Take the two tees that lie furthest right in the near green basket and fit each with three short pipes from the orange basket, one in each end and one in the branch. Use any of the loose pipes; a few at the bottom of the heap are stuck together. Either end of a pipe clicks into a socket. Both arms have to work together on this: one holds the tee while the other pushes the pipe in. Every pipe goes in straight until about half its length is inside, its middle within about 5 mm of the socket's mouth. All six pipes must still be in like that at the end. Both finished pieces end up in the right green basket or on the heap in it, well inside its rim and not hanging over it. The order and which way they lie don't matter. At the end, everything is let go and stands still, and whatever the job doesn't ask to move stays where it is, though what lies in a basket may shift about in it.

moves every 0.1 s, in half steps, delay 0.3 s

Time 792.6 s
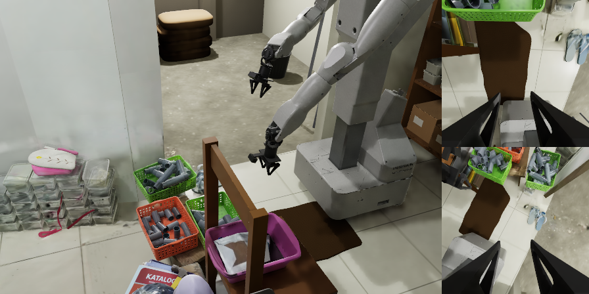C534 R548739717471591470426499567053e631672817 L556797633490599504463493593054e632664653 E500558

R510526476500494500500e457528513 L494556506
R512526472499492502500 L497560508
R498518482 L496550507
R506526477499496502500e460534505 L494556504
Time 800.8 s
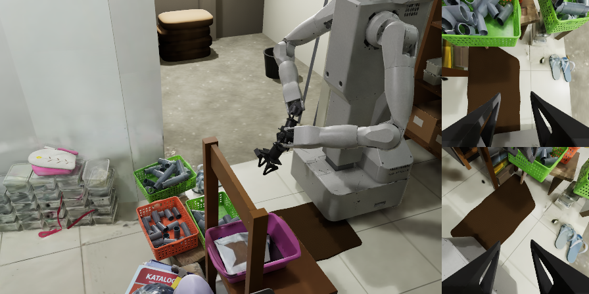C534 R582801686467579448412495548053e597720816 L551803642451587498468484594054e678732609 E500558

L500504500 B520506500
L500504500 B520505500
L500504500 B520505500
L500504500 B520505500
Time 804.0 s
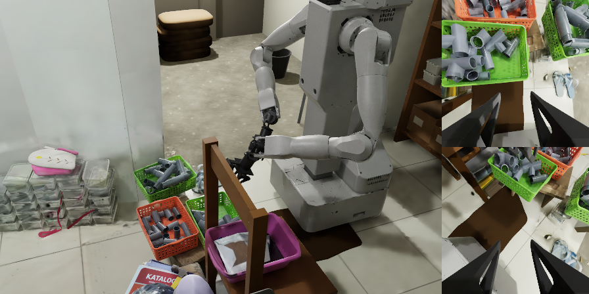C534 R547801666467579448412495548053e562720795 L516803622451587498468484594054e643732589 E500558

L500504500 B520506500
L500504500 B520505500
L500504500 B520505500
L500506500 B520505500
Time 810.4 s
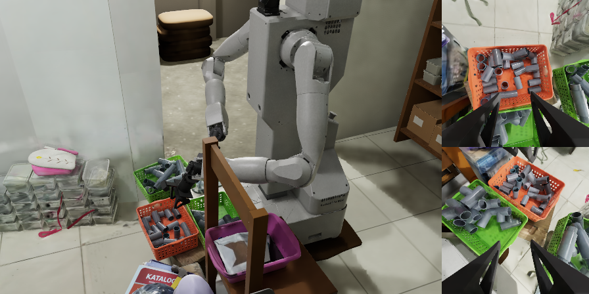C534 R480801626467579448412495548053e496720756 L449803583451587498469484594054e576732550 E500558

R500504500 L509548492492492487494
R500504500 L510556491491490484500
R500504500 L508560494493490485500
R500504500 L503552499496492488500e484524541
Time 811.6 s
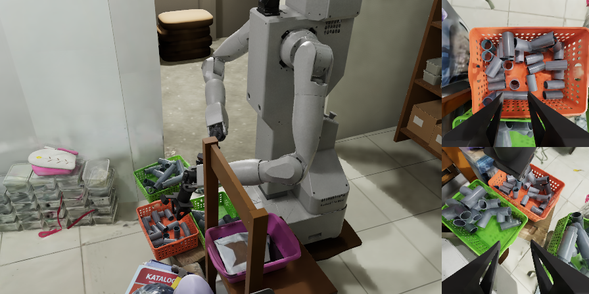C534 R480801626467579448412495548053e496720756 L452820578466593485457499590043e571738560 E500558

R500504500 L496518501e497512520
R500504500 L499518504
R500504500 L505516504
R500504500 L506514502
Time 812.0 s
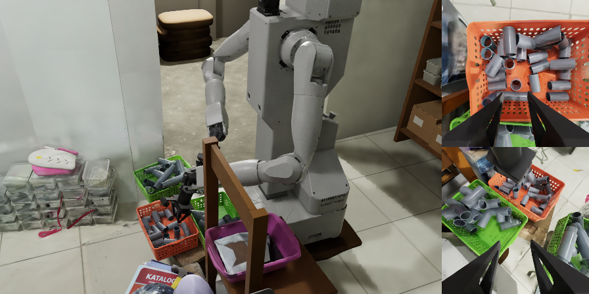C534 R480801626467579448412495548053e496720756 L451823578467593483456501590043e570738562 E500558

R500504500 L504508501
R500504500 L501506503
R500506500 L501506503
R500504500 L502506501
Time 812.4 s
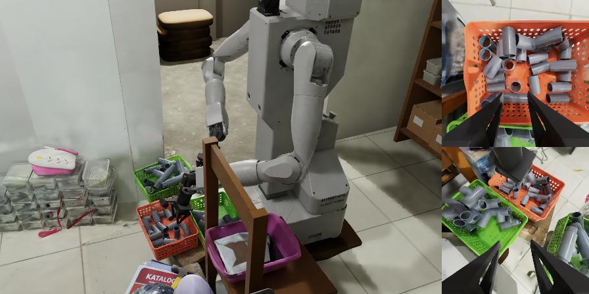C534 R480801626467579448412495548053e496720756 L451824578467593483456500590043e569739564 E500558

R500504500 L502506501
R500504500 L502506501
R500506500 L502506501
R500504500 L500506500
L500504500
R500504500 L500504500
R500506500
R500504500 L500504500
L500504500
R500504500
R515516499499502502491 L500512500
R530528498499502504491 L498520499
R550542490501504509494 L500532500
R565554484504504508500 L498538499
R563554465505504510500 L494534498
R551550450506506513500e564570442 L491528497e490512522
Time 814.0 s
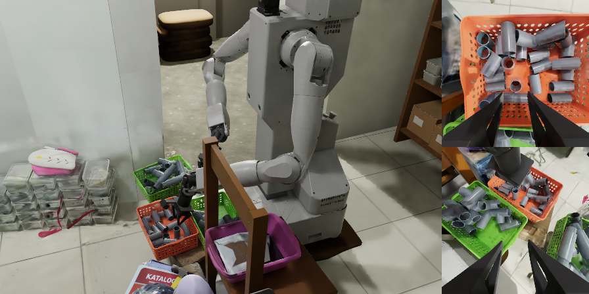C534 R482803626464577448413492549044e497722755 L452827578467593484457500590043e569739565 E500558

R533534454505506510500e561560453 L491516497e495512521
R528536450509506510500e559558440 L494516504
R523540440513506511500 L501522504
R513538443513506511500 L501522503
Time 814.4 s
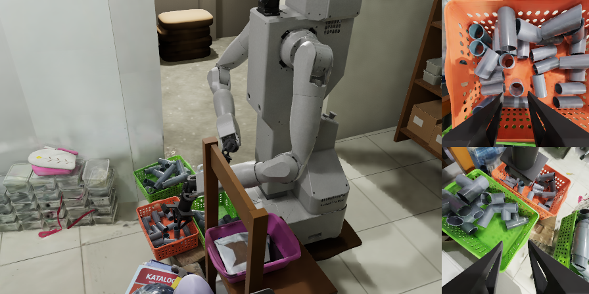C534 R491812620456576452416483552044e505730747 L451833577467593483457501590043e568740567 E500558

R508528429511504510500e552548416 L499520497
R497530429513506513500e562546411 L494520498
R500530449508506507500 L492516497
R518536460508502503500 L492514499
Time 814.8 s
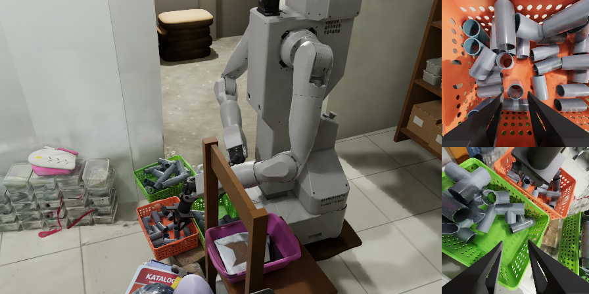C534 R494819611448576461420472552044e514739734 L452836578468593484457500590043e567741569 E500558

R506536470507502504500e544524452 L490514499
R487536483507504504500e547522463 L490514499
R496532492 L492514497
R511524498 L492508497499498502460
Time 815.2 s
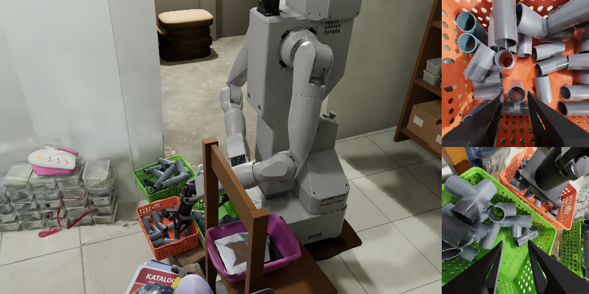C534 R492822601442574466423465553044e521744721 L452839578468593484457500590043e566741570 E500558

R504510499 L494502498499498502460
R502506501 L494500500499498502470
R503504499 L496502499500500500471
R503504499 L496502499500500500471
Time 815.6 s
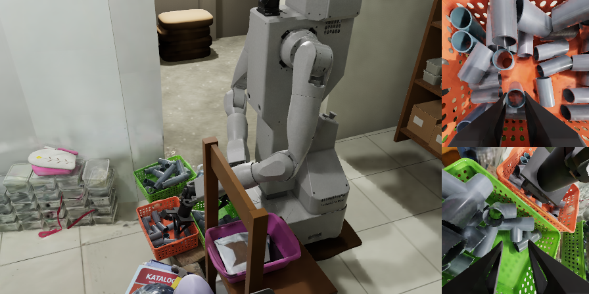C534 R490826599441575469424463554044e526746716 L451841578468593484456500590030e564741571 E500558

R502506501 L496500499500500500471
R500506500 L496502499
R502506501 L496502499
R502504501
R502504501
R500504500 L502496501
L502486501
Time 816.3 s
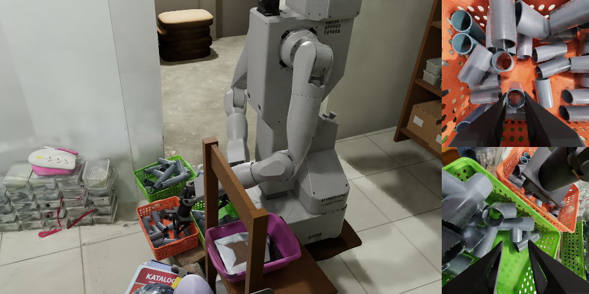C534 R490827599441575469425463554044e526746716 L451841578467593484456500590030e564741572 E500558

Re529512502 L506470500502500501490
Re537512502 L508456503e536510493
R509510505 L518446498502500505490e553510488
R511508498 L525442502506500508490
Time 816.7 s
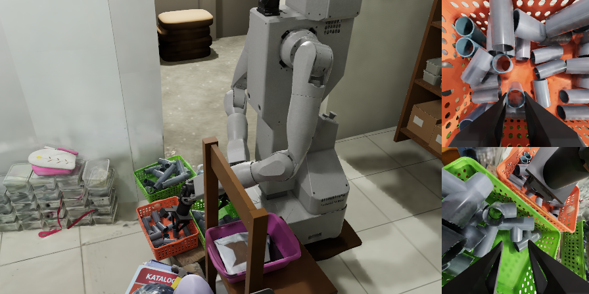C534 R490826599441574469424462553044e527746717 L449838579467593483456500590030e565741571 E500558

R495502496 L527456507506502506490
R492500499e530510500 L528456503506502506490
R491502501e534510501 L524444504507500511490
R505508504 L525434502510500514490e565504484
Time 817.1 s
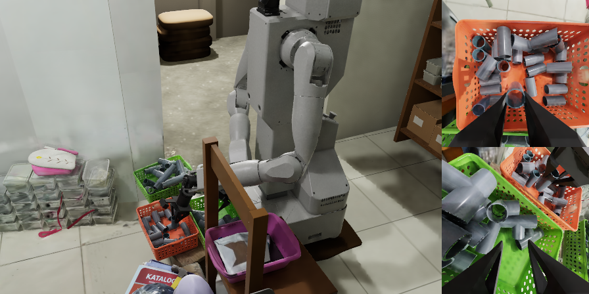C534 R492828599442575469424463553044e531747717 L450825580462591487456495590030e572741569 E500558

R515510501 L523464501506500508490e546506495
R503504499 L528470510508502509490
R492500499e524508498 L533460520509502511490
R490500499e522508497 L537440517511502517490
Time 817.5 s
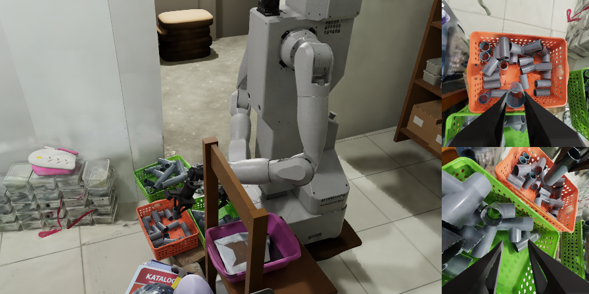C534 R490827599441574469424462554044e534748717 L452812581455589491456486589029e581741565 E500558

R502506501 L527462503507500511490
R508508501 L533468507508500509490e552502501
R499504502 L538460517511500512490e562502504
R496502501 L547450529514502515490
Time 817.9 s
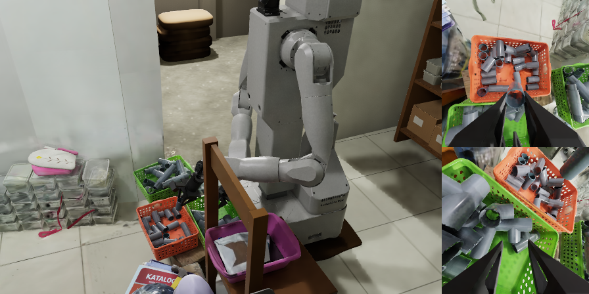C534 R489826599440574469425462554044e536748717 L457802585447585497459478589029e591740563 E500558

R497504501 L538476530508504509490
R496504501 L543480517506500508490
R498504499 L545468516509500511490
L555454525510502514490
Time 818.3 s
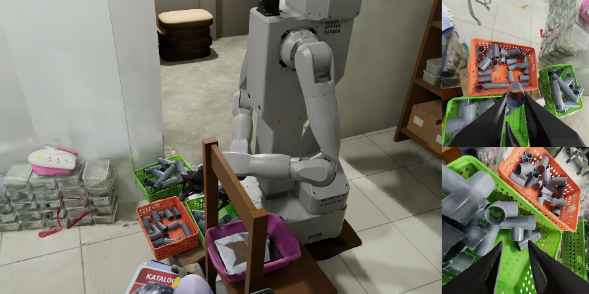C534 R491827599441575469424463553044e537748717 L462792589439579504463467587029e601739563 E500558

L546478520506502508490e556492502
L542484521506500506490e552496509
R497504501 L536480519508500509490
L535480522508500509490
